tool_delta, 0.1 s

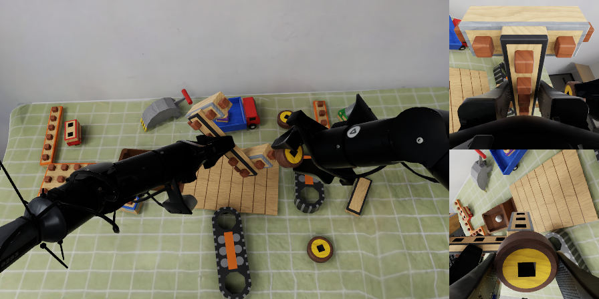R 85 468 287, -56 74 36, 64 67 -38, 51. L -31 489 321, 76 36 54, 58 -74 -33, 31. Camera 711, -4 84 54, 100 5 0

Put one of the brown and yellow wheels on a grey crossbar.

R499496500502499499486 L500500500500500500487
